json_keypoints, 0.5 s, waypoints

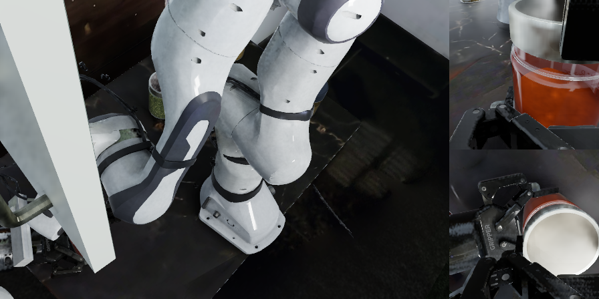R 112 15 113, 0 -1 -100, -51 -86 0, 78. L 108 3 34, -40 -86 -30, -91 42 0, 81. Camera -227 121 1004, 29 -44 -85, -67 -73 15
{"right": {"points": [111.4, 16.1, 233.2, 136.9, 57.2, 113.0, 87.1, -26.7, 113.4]}, "left": {"points": [156.9, 107.1, 70.3, 62.7, 24.9, 34.0, 154.1, -17.9, 34.2]}}

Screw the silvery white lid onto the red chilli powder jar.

{"right": {"points": [111.9, 14.9, 231.9, 135.8, 29.2, 111.8, 86.9, -0.2, 112.1]}, "left": {"points": [157.9, 106.9, 70.9, 81.7, 16.4, 34.3, 136.8, -9.6, 34.5]}}
